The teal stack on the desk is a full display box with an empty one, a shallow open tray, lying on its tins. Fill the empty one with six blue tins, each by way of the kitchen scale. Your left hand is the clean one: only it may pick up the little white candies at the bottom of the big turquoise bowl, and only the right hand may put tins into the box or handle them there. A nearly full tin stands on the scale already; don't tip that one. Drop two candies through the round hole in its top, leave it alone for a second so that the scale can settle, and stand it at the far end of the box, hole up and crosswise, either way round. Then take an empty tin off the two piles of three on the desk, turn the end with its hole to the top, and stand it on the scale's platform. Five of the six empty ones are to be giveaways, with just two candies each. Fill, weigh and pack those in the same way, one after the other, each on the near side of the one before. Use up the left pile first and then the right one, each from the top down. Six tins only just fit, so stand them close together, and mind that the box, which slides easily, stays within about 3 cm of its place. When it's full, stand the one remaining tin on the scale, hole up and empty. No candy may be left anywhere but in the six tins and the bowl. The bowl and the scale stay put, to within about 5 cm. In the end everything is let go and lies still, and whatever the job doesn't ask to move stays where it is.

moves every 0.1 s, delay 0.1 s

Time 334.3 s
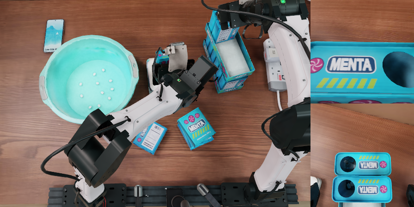C573 R557665378483579559596499528087 L510691349476557578597509523080

L496506509515489499490
L494504506512491500490
L494502505512492499490
L495503503511493499490
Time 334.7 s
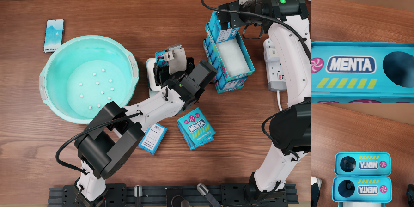C573 R557665378483579559596499528087 L510695353472548583595500532080

L494501501507494501490
L495500500505495503490
L497499500504496502490
L498500500504497502490
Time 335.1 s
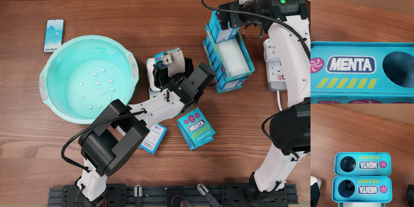C573 R557665378483579559596499528087 L509698353470546583594499535080

L498502500504498502490
L498502500503498502490
L498500500502498503490
L498496500503498503490
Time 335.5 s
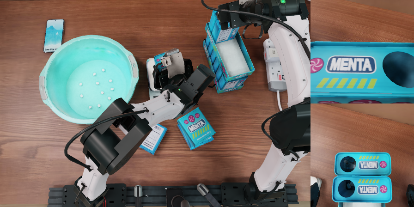C573 R557665378483579559596499528087 L509701353470546584594498535080

L498494500503498503490
L498494500503498502490
L498494500503498502490
L498494500503498503490
L499494500503498502490
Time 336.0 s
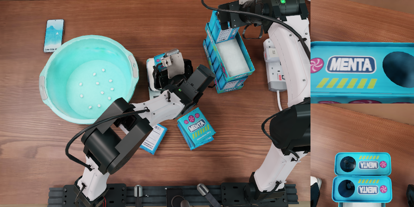C573 R557665378483579559596499528087 L509700353469544584593499536080

L499496500
L500497501
hold
hold
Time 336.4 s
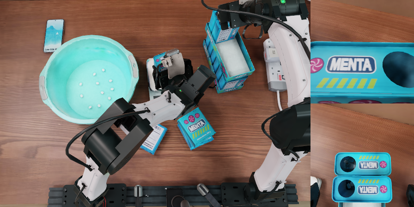C573 R557665378483579559596499528087 L508700353467543584593499537080

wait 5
L501499501
hold
hold
L501505500
L501511500
L500514500
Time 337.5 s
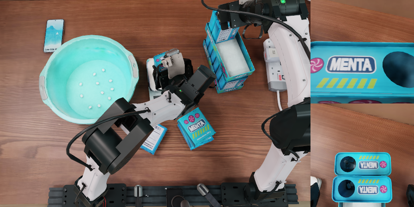C573 R557665378483579559596499528087 L509700354468542585593497537080

L499515498
L498511497
L497507497
L497505497
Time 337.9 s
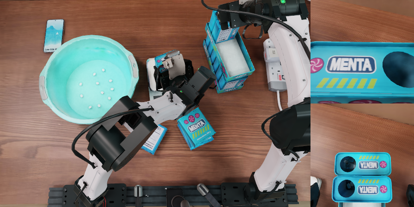C573 R557665378483579559596499528087 L509702354468542585593497537080

L497505497
L497505496
L497505497
L497505497
L498504498
L499502498
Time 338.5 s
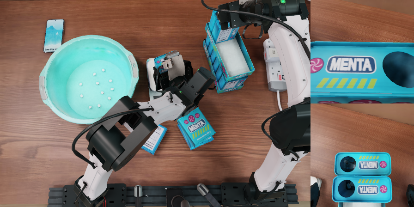C573 R557665378483579559596499528087 L509703353467542584593499537080

hold
L500500500500500501514
L500500500500501501510
L500500500500501500508
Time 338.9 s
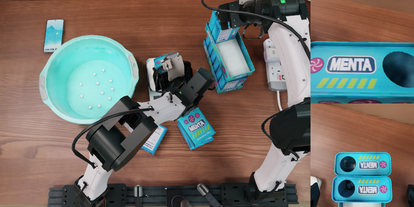C573 R557665378483579559596499528087 L509704353467542585593499537088

hold
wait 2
L499485502501500496500
L498470503503500491500
L497453503506500489500
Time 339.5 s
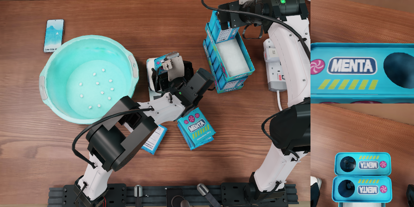C573 R557665378483579559596499528087 L509703353468543584593500536088

L497438502509499487500
L496432502506499488500
L496432503501499490500
L488438501494500491460
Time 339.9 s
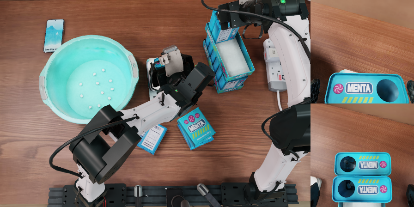C573 R557665378483579559596499528087 L507688351471544585594495534088

L478440497490499491460
L469451493487500491460
L469460492487500491474
L477470493490501491485
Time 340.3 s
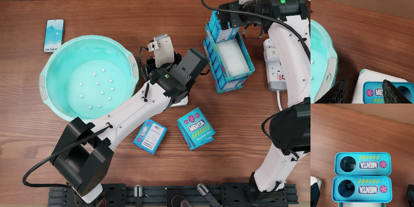C573 R557665378483579559596499528087 L497676347470560574593503535026

L477476492490501491500
L473480489488501491500
L473480490490500491500
L473482490491500490500
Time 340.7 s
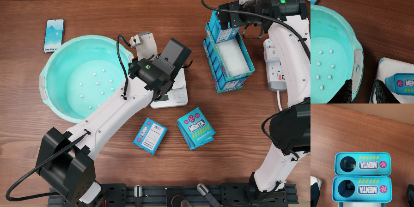C573 R557665378483579559596499528087 L486675341471573562593507536023

L472488488489500491500
L473491488489500491500
L474498488488500491500
L475504486487500490500
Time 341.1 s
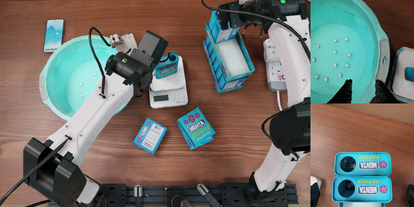C573 R557665378483579559596499528087 L476676336473583549593508536023

L476506486488499491500
L477514485487499490500
L477522484485499489500
L480523485486499490500
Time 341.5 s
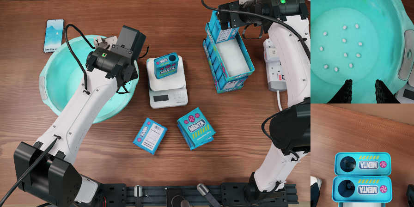C573 R557665378483579559596499528087 L467681332479591534592507538023

L485527490487499489500
L489534493487498488500
L490538496487498488500
L493543496486497487500
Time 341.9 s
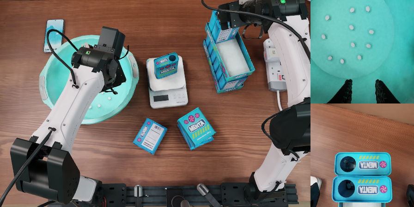C573 R557665378483579559596499528087 L461691330486597521591504540023

L496541495487496487500
L497537495488495487500
L499531496490496490500
L500525498492497492500
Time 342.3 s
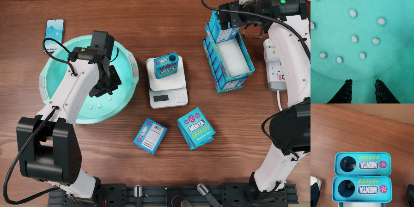C573 R557665378483579559596499528087 L459703328496600507590501544023

L501521499494497494500
L500518499495497495500
L499514499496497495500
L499512499498498496500
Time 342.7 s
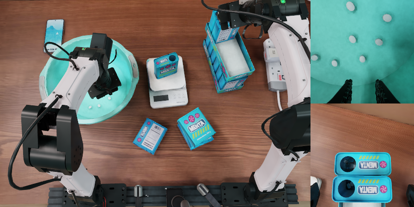C573 R557665378483579559596499528087 L459708328499600502589500545023

L499511500499498497500
L499511499498498498500
L499512499498498498500
L499511499
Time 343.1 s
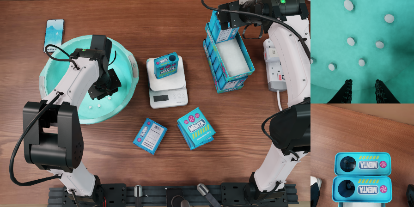C573 R557665378483579559596499528087 L459711328500600501589500546023

L499508499
L499505499
L499504500
L499503499
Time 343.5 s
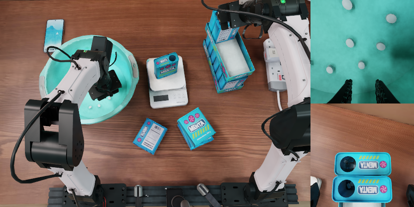C573 R557665378483579559596499528087 L459712328500600501589500545023

L498503499
L498503499
L499503500
hold
hold
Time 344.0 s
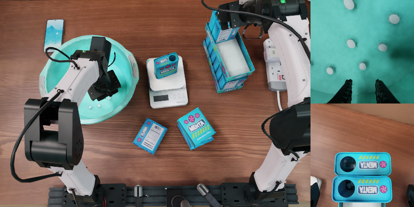C573 R557665378483579559596499528087 L459713328501600500589499546023

hold
hold
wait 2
L499506500
L498512500
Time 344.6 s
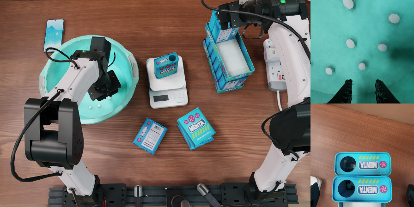C573 R557665378483579559596499528087 L459713329502600501588498547023

L498513498
L499513497
L499510498
L500509499
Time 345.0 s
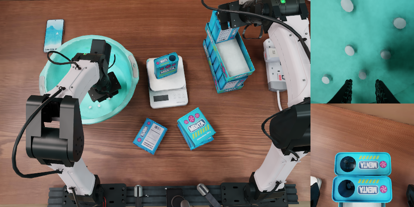C573 R557665378483579559596499528087 L459718329502600501588498547023

L500509498
L500509499
L500509498
L500507498
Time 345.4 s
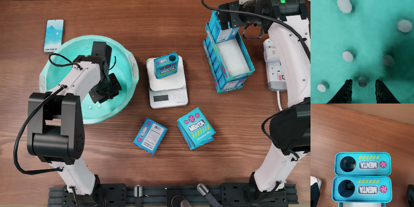C573 R557665378483579559596499528087 L459721328502600501588498547023

L500504498
L500502499
hold
hold
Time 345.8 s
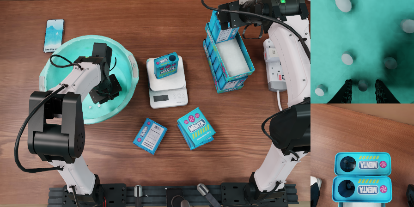C573 R557665378483579559596499528087 L459722328502600500588498547023

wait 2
L500500500500501500478
L499500500500500500478
L500500500500500500494
L500500500500501500494
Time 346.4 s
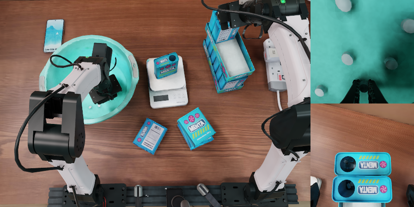C573 R557665378483579559596499528087 L459722328502600500588498547008

L500500500500501500494
L502485506503502502494
L505471513506504504494
L505459511507505504494
L504448512508506503494
L511434514512510503494
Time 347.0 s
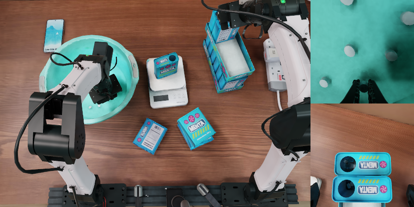C573 R557665378483579559596499528087 L459716327500600498589501545008

L519426519515514503494
L530424523517516502494
L537425524517517502494
L538439523514515502494
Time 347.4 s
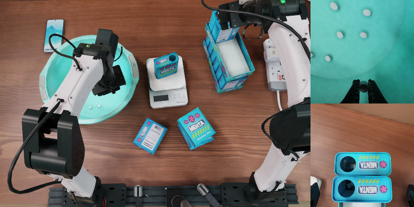C573 R557665378483579559596499528087 L467698330500600508595498531008

L538451521511514503494
L533461519509511503494
L533468518508510503494
L533472517508510503494
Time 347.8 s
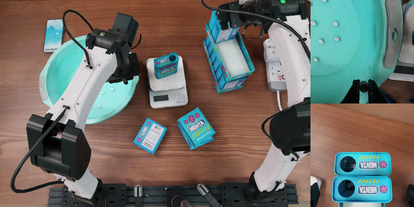C573 R557665378483579559596499528087 L479686335500599515598497518008

L536470518509510502494
L525475514507507502494
L527478514507507502494
L531480515507508502494
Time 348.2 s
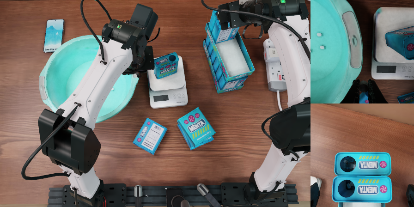C573 R557665378483579559596499528087 L488681339501598520600497509008

L540478517509510501494
L530481512507508501494
L529486513508508501494
L532490517509508501494
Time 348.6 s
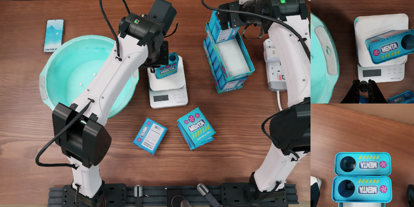C573 R557665378483579559596499528087 L498678343503597524600497500008

L539492520510510500494
L535492517509509500494
L524498513507507501494
L516503512506505501494
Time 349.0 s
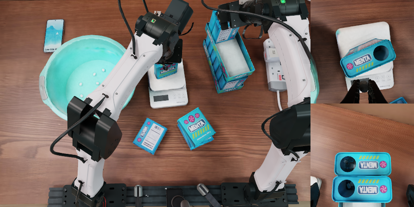C573 R557665378483579559596499528087 L508680348506596529600497491008

L513506511505505501494
L511508507504505502494
L509509503502504502494
L507509500501504503494
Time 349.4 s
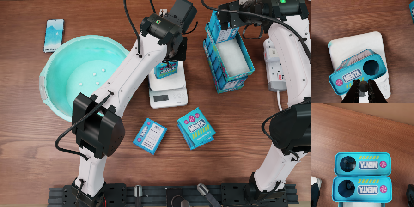C573 R557665378483579559596499528087 L511683351508594533599496488008

L506508501501503502494
L507508501
L507508501
L507508500
